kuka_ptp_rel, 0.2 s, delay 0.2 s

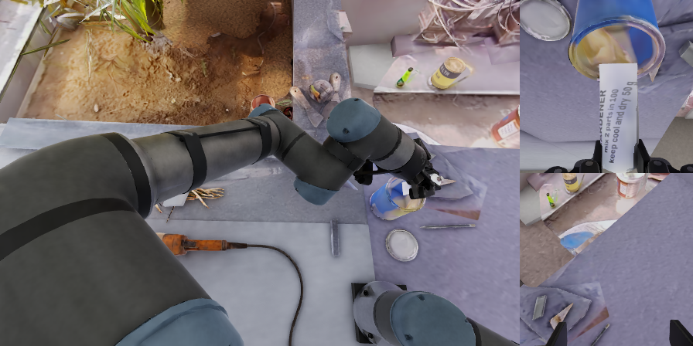R joints -118 -53 -112 -76 83 15, 223 -611 432, 35 -33 -88, -70 -71 -2, 88. L joints -132 -113 -107 -14 50 221, 290 -372 218, -10 -79 -61, 99 -12 0, 31. Camera 76 2 767, 37 3 -93, 4 -100 -1

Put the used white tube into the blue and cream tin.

R: GRIP(87.6)
L: PTP_REL {A1 0.05, A2 -1.97, A3 -0.80, A4 2.74, A5 -0.03, A6 0.05}
L: GRIP(0.0)
